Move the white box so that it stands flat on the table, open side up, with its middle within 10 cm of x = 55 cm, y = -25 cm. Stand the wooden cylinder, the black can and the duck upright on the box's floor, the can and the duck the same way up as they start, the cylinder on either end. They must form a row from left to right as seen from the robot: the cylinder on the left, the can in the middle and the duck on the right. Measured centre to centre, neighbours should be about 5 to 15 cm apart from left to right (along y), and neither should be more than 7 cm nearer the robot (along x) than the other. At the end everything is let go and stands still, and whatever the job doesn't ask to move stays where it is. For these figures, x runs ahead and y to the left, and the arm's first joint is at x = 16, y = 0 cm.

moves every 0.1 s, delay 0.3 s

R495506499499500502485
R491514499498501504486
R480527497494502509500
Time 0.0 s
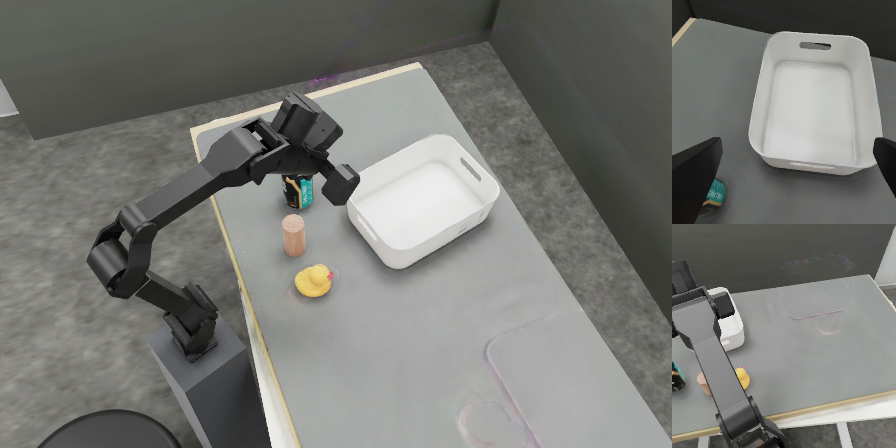C556 R501737444558565548563501422087

R471536496491503514500
R463547494486504520500
R459553492483506523500
R463548493485504519500
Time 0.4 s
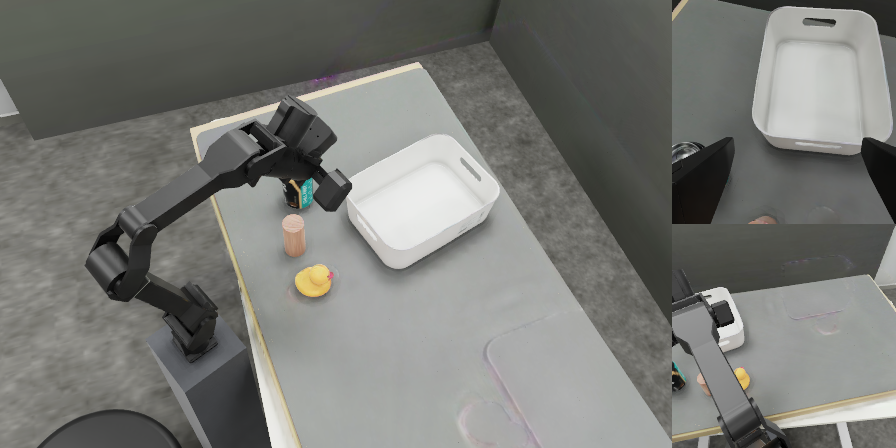C556 R497742444555570545562501422073

R467542494488502515500
R478529496493500509500
R484520497496500505500
R494508499
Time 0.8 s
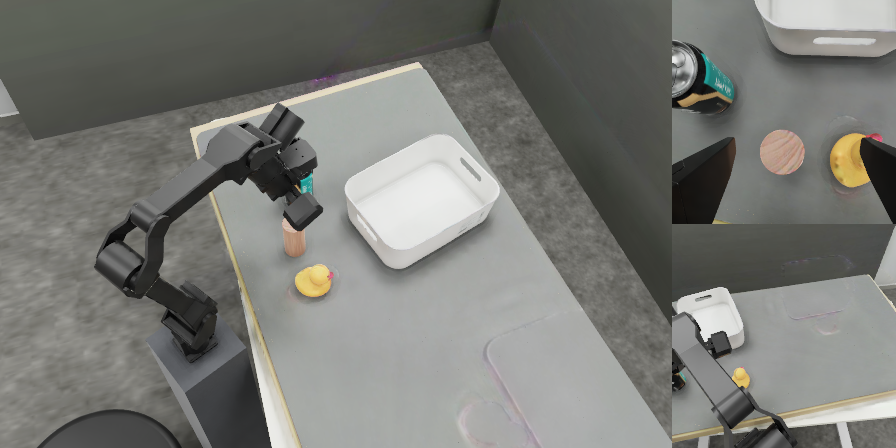C556 R479763440533591523556500417072

R498502501
hold
hold
hold
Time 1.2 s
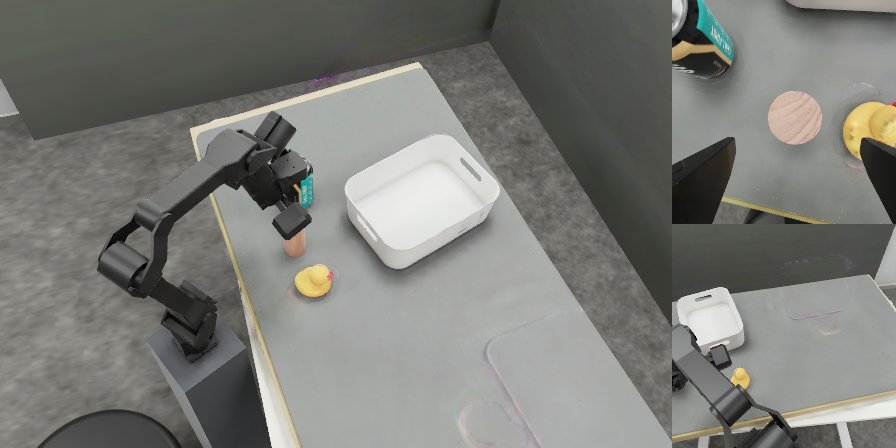C556 R474770439527595518557499418072

hold
R501507501
R503513502
R506526503
R508535505501500499500
R507535505
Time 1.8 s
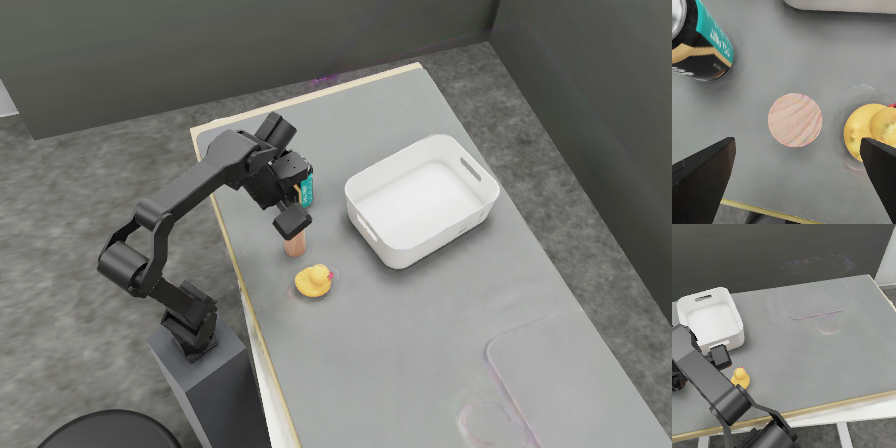C556 R474771439528594518556499417072

R506529504
R504521503
R503516502
R502508502
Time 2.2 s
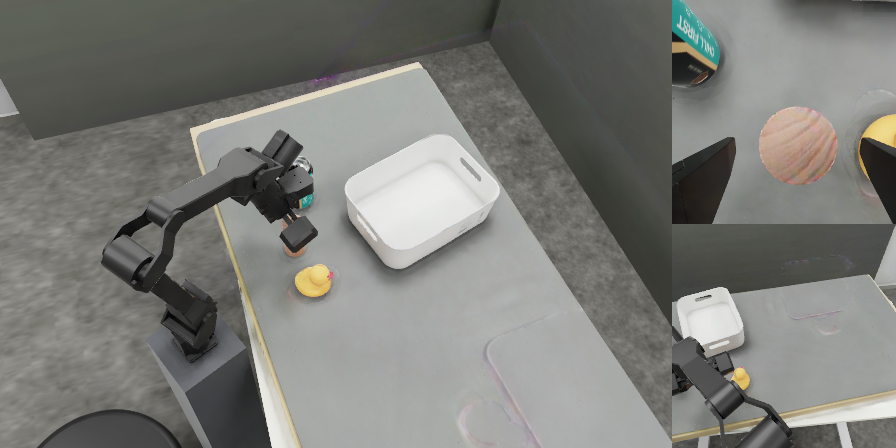C556 R477783441529594519556499417072

R500502501
hold
hold
hold
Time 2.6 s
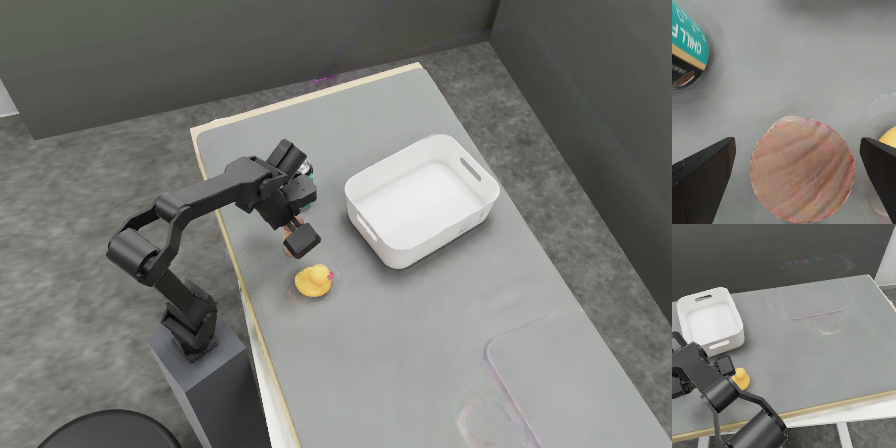C556 R478789441529594519556499417072

hold
R500500500500500500460
R500500500500500500460
R500500500500500500475
R500501499499500500492
R500500500500500500493
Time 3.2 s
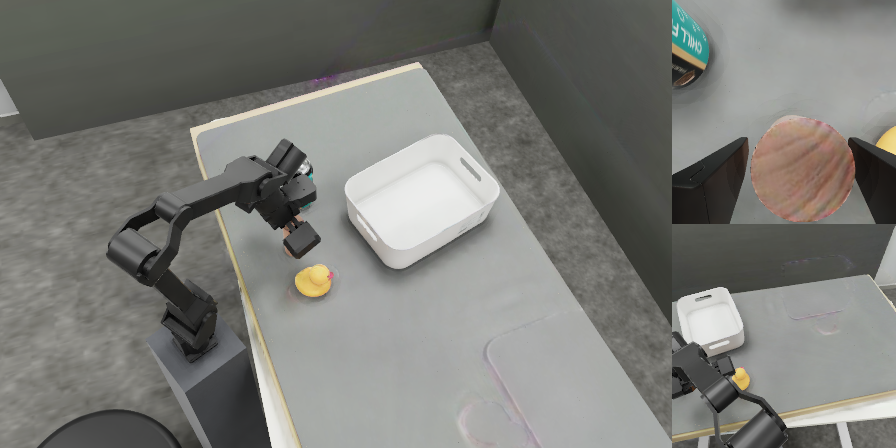C556 R478789441529594519556499417049

R500500500500500500493
R501494500
R501486500
R511473502
R520465503500502500490
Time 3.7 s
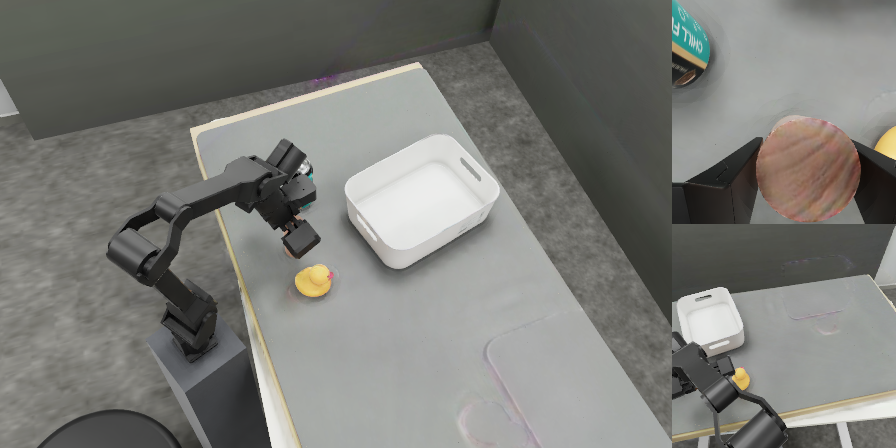C556 R478789442528594519556499417040

R532459505
R540458506500503499490
R545459507
R545461508
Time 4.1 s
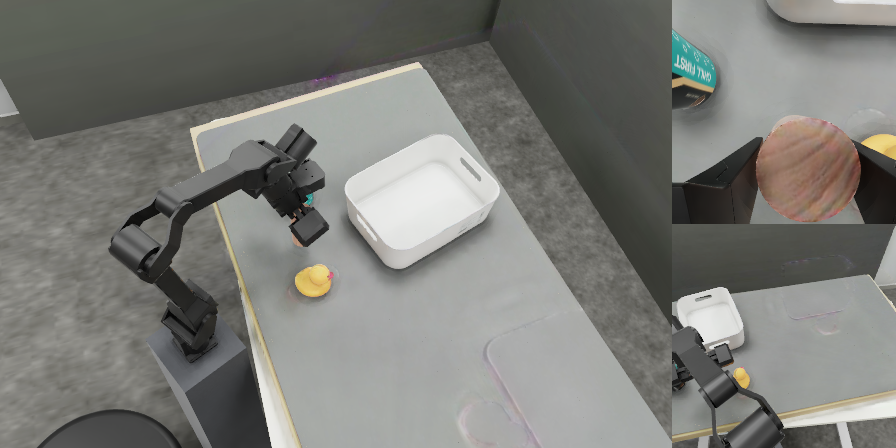C556 R484778443529594518555499416040

R548467511
R550473514
R545489516
R538502515500499500490
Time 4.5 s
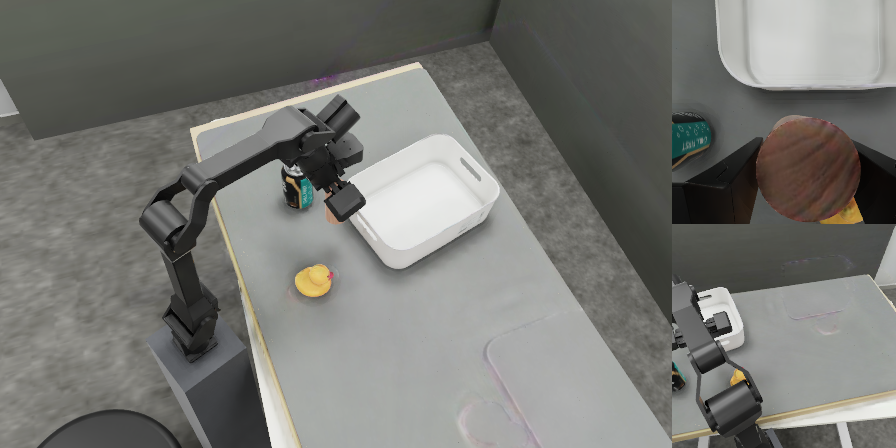C556 R499764445529594517553499415040

R525509513
R517510510500498499490
R507506505
R503502502
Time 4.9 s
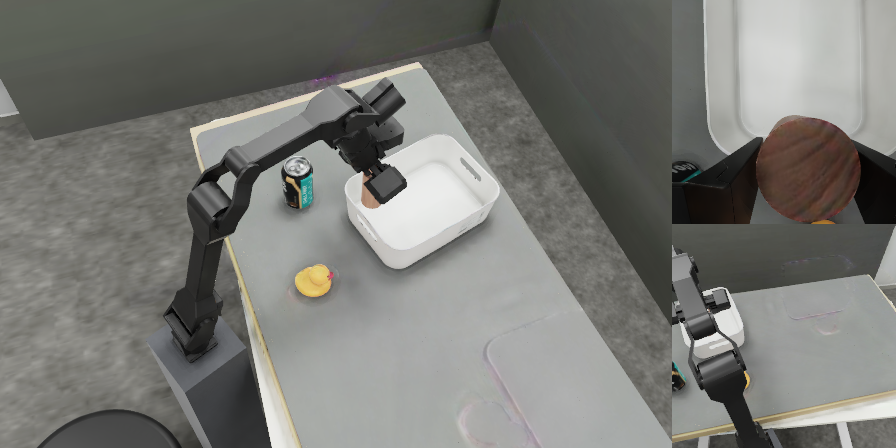C556 R518760452529594518553500415040

hold
hold
R501506500
R502513501
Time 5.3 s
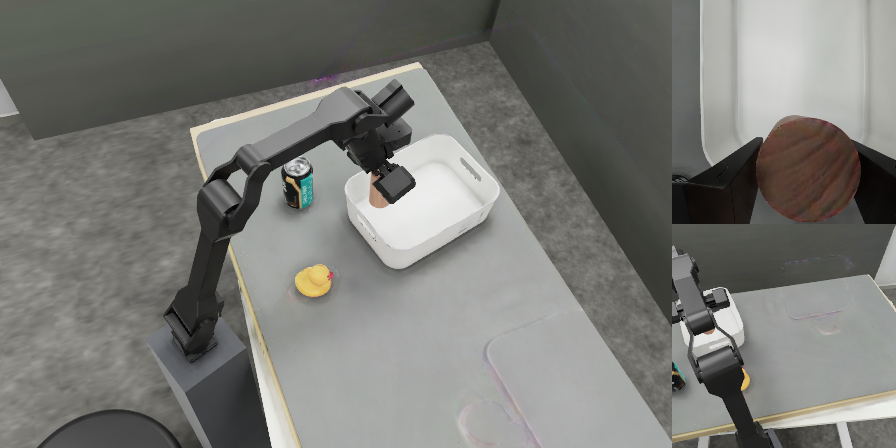C556 R521762454529594518555499416040

R504530502
R505541504
R505544504
R504540504
R503530502
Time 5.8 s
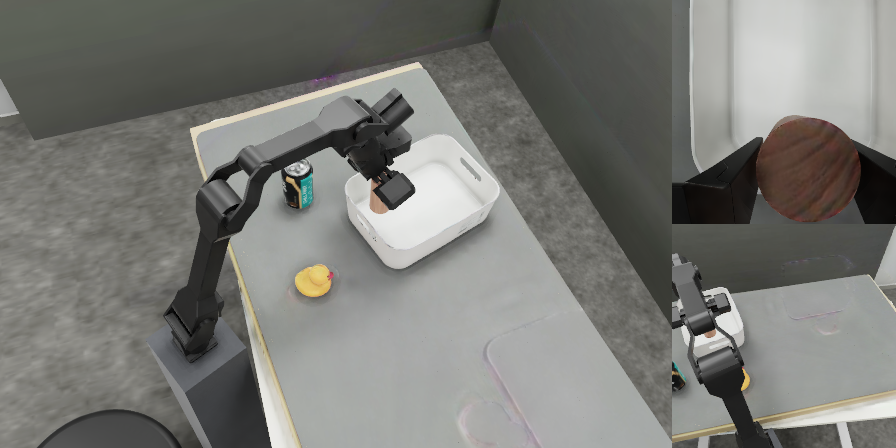C556 R522768454529594518555499416040

R502523501
R502515501
R501513500
R500506501
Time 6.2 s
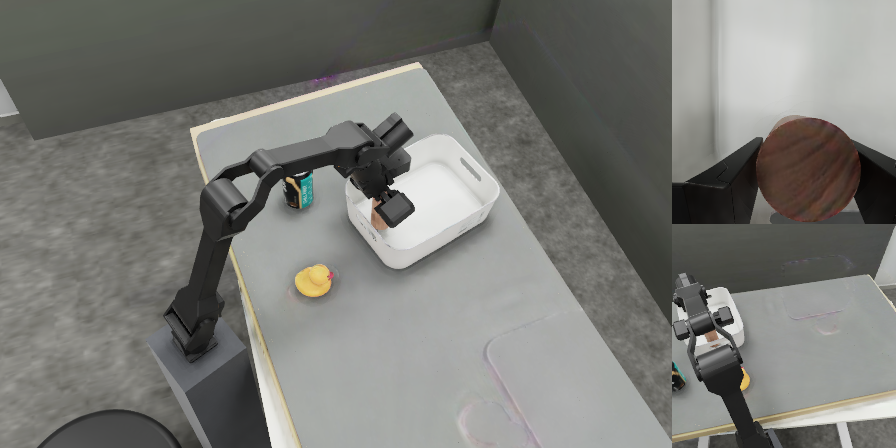C556 R523784455529594518555499416040

R499503500
hold
hold
R500500500500500500533
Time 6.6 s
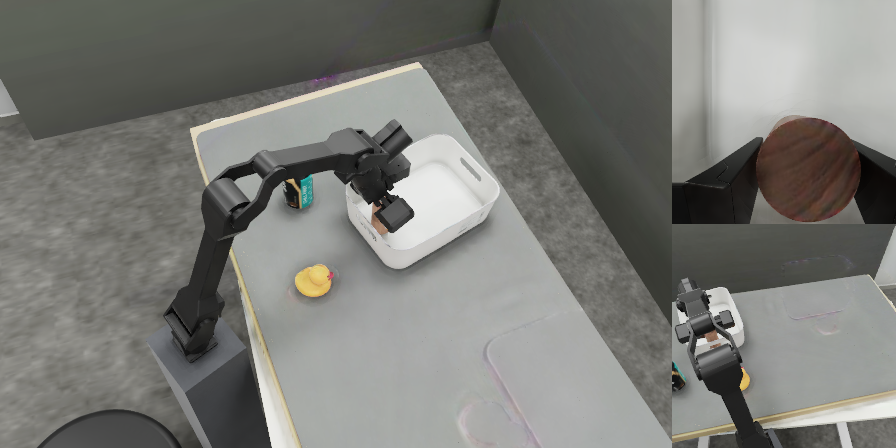C556 R523788455529594518555499416040

R500498500500500500533
R500497500500500500524
R500497500
R500493500
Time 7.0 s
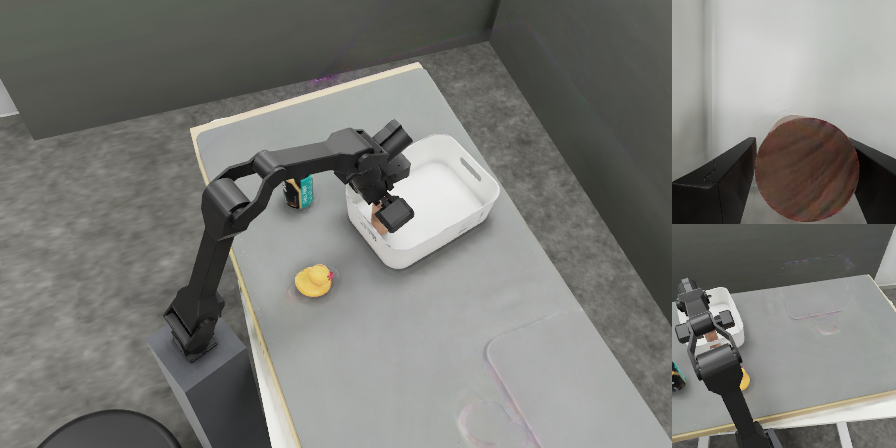C556 R523788455529594518555499416048

R499489500
R500473497500499501500
R502459496
R509455486502498501500
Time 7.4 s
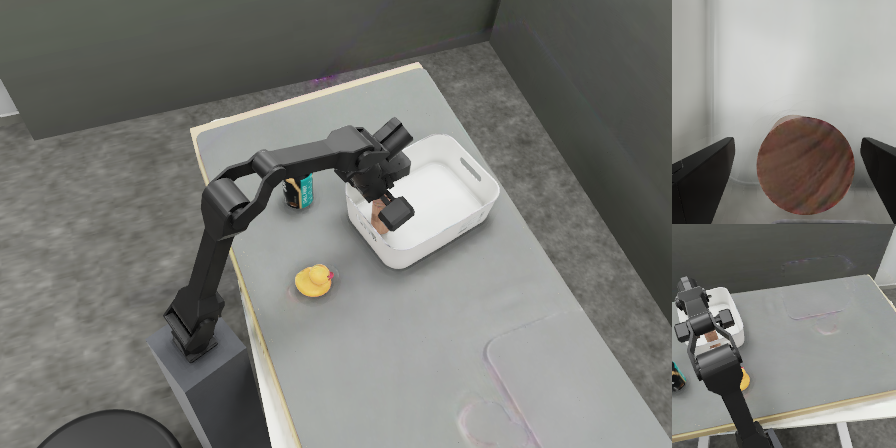C556 R523786455529594518555499416073

R515459476503498502500
R526475461504499503500
R532489453504501503500
R531504455503502503500
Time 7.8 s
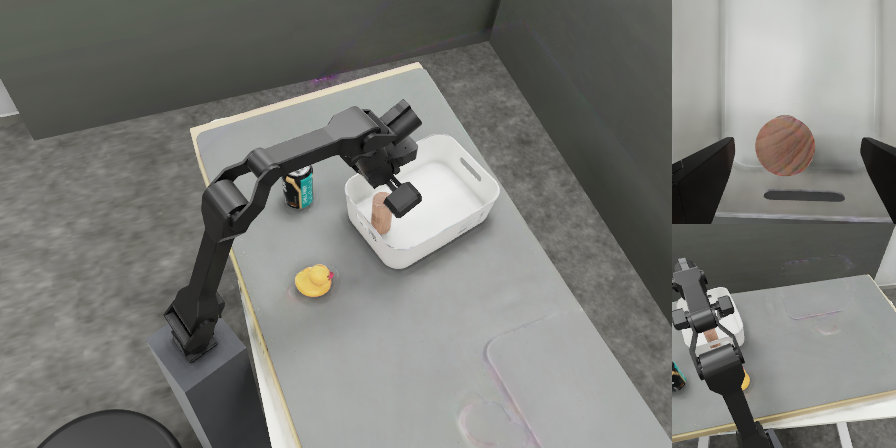C556 R526771452527594520556502417073

R527508463503502502500
R519508474
R513506483
R506503492
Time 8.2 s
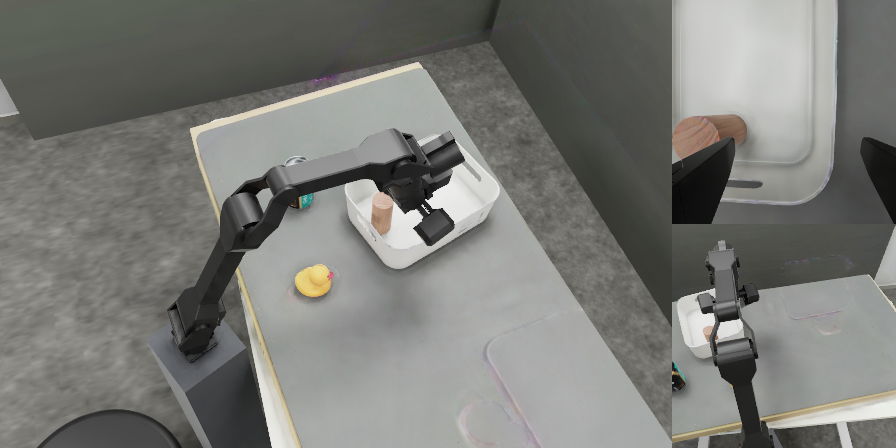C556 R536767436524594524555508417073

R502501498
hold
hold
hold
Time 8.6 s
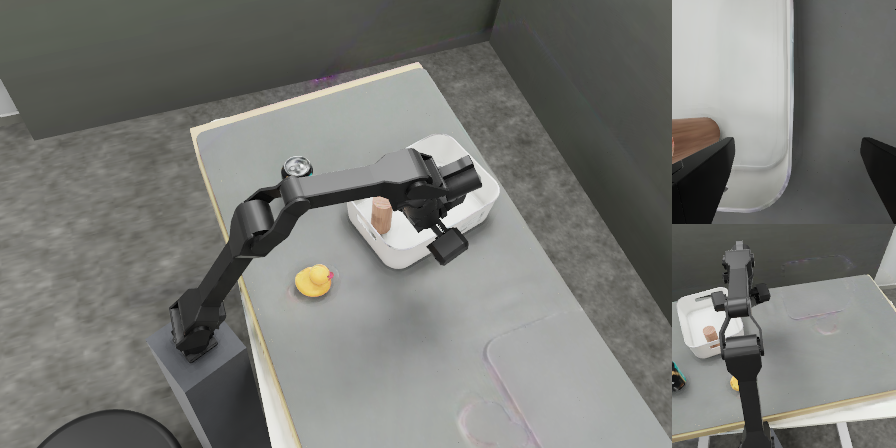C556 R542769429523594526554510416073

R500506502500501500471
R501514503500501500471
R503526506500501500486
R505534507501501500508
R505534507
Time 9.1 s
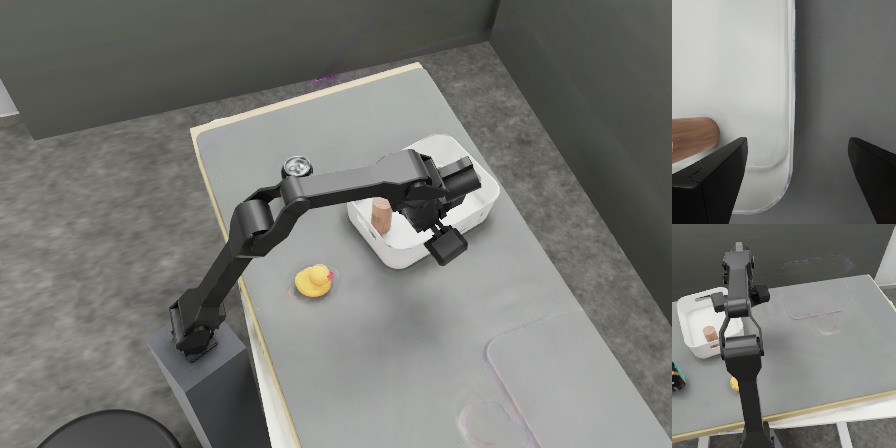C556 R542770429523594526554510416058

R505529506
R505520504
R503515504
R501509502
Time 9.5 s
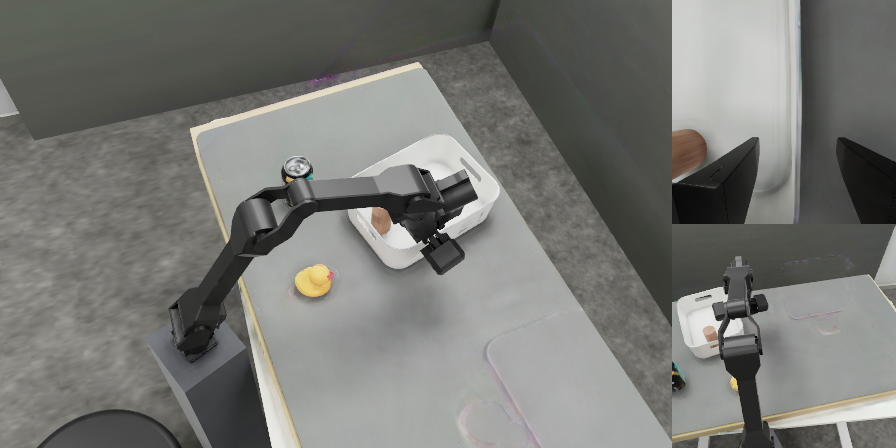C556 R543784432523594526553511416044

R501503501
hold
hold
hold
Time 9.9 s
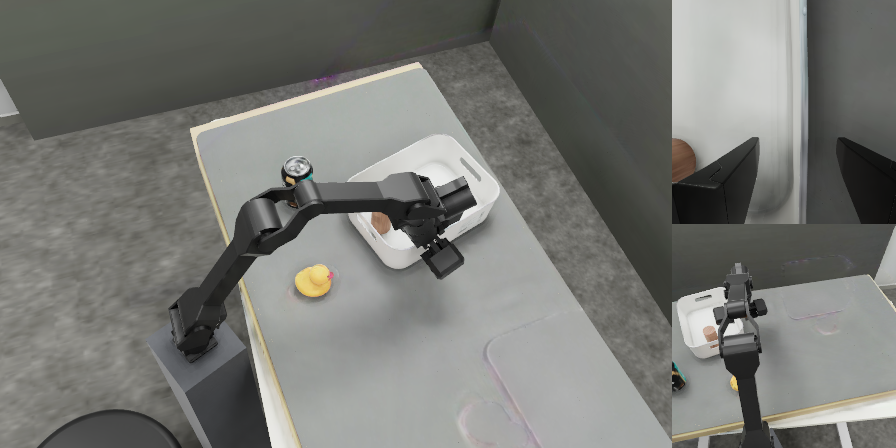C556 R544789433523594526553511416044

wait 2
R500500500499500500460
R499501500500500500460
R499500499500500500471
R500501500500500501493
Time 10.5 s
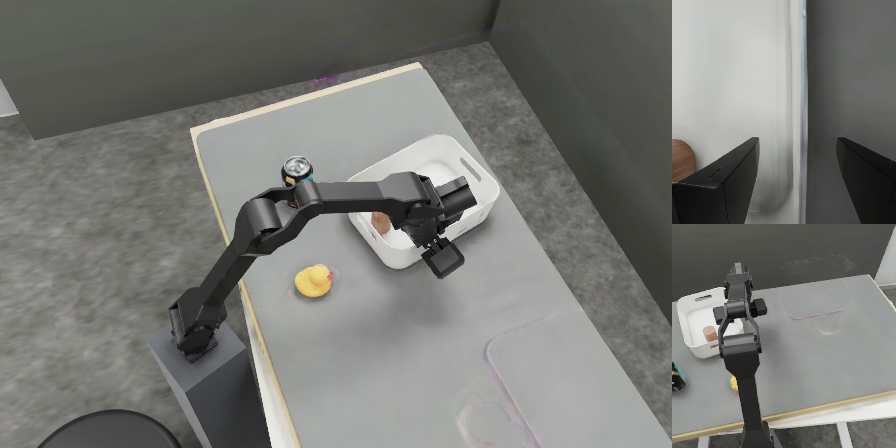C556 R544789433523594526553511416037

hold
hold
hold
R498499497500502500498
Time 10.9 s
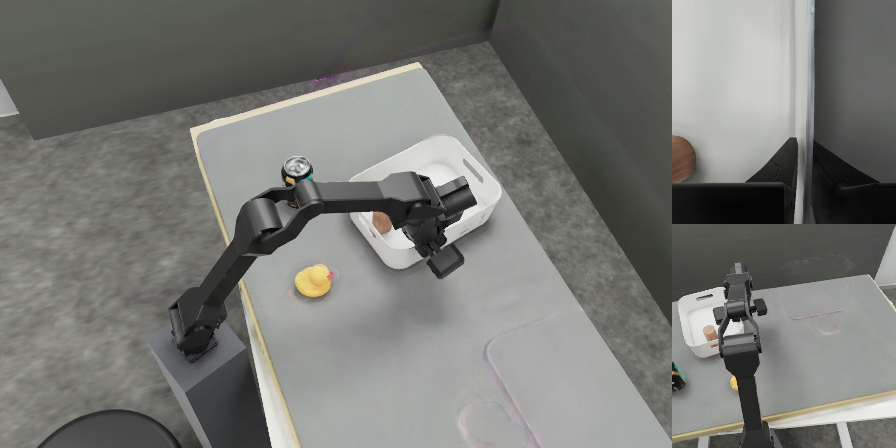C556 R544789433523594526553510416002

R496500493500504500498
R492499486500509500498
R490499481500513500498
R486500476501517501498
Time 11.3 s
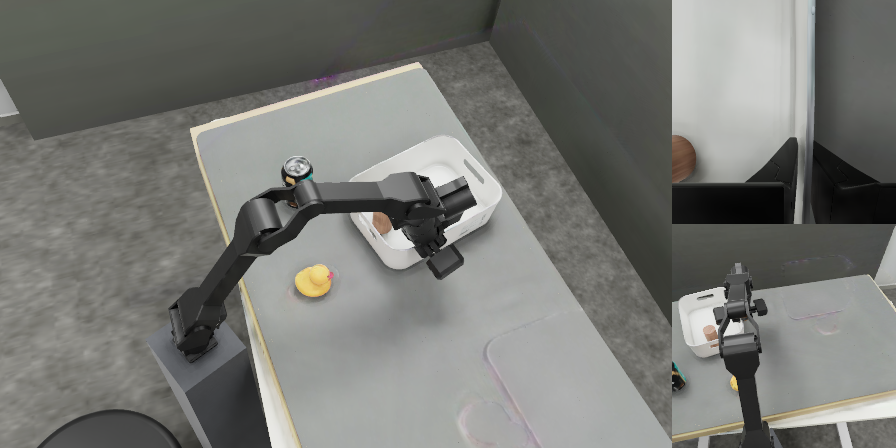C556 R544789432523594526552511415002

R484500473501520500498
R482501472501522500498
R481500473501523500498
R481500475501523500498
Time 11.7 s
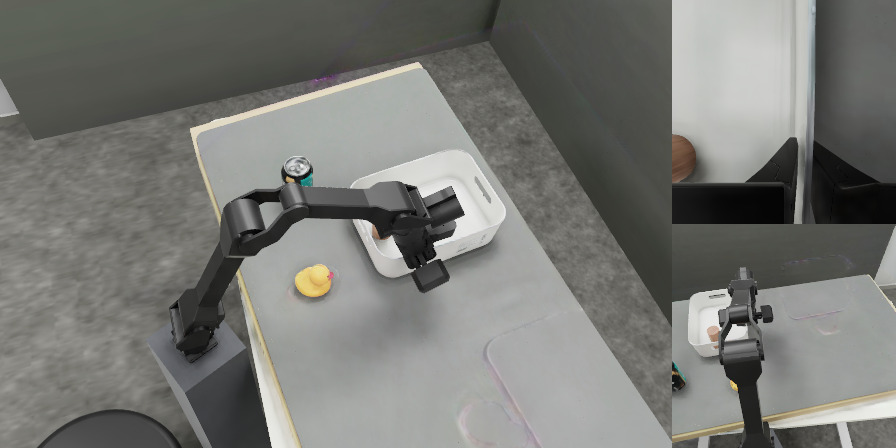C556 R539789424527594521534510407002

R482500477501522500499
R482500478501522500499
R482500480501522501499
R483500481501523501499
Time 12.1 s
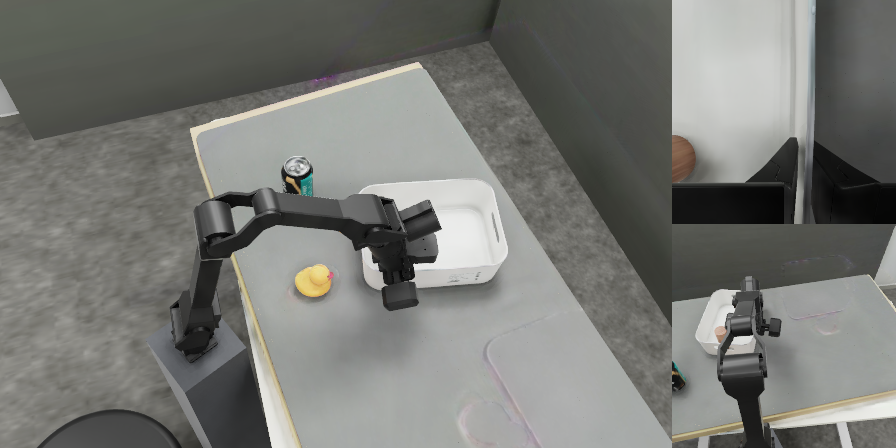C556 R531789414533594511504510401002

R484500482500523500499
R484499483500523500499
R485499484501522500499
R487499486501521500499
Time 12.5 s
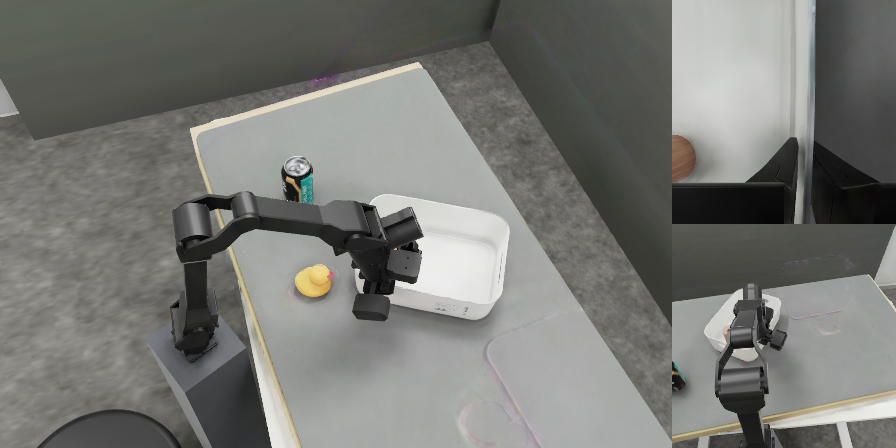C556 R523789406534594501473510404002

R488500488501520500499
R491500491500517500499
R493500493500514499499
R495501495500510499499
